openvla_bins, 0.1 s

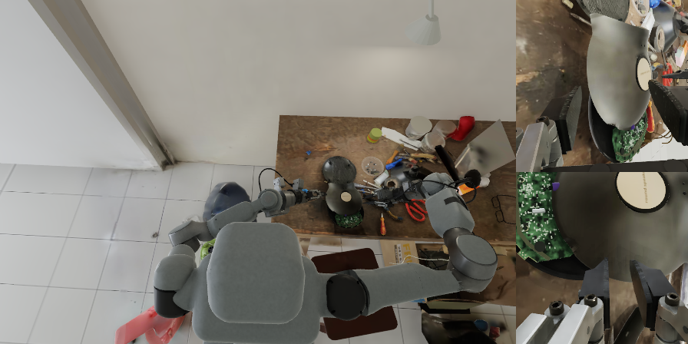R 477 128 1208, -57 25 78, -4 -96 27, 20. L 276 107 1198, 79 2 61, 58 -33 -74, 52. Camera 1233, -1 -43 -90

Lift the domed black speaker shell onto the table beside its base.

134 122 132 128 128 128 50 129 128 129 128 128 128 132
